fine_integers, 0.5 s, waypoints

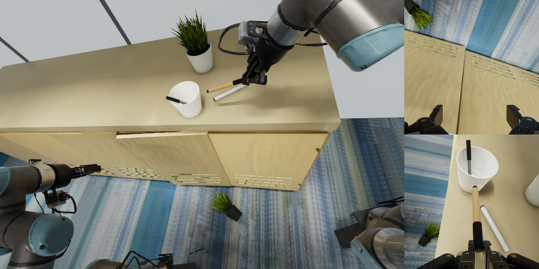R 433 -106 985, 33 39 -86, 93 -29 22, 14. L 375 531 846, 46 -1 -89, 1 100 -1, 88. Camera 5 2 1394, 57 12 -82, -18 -95 -26
43278,-10577,98540,-23056,-18016,-7877,1428,37524,53054,84583,113,26674,-99,8758

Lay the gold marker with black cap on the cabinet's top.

42541,-15320,87078,-21460,-15037,-7962,0,37525,53055,84582,113,26675,-99,8760
